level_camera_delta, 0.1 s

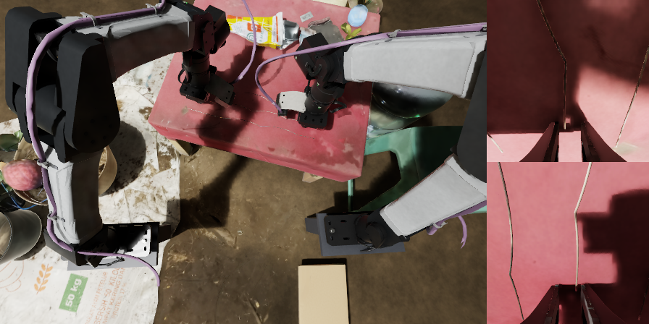R 193 549 249, 5 100 -3, 23 2 97, 15. L -111 549 322, -12 99 -1, -29 -4 -96, 15. Camera 563, 2 97 23, 100 -2 0

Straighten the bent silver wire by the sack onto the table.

R492475505503499506505 L519475501500500488501
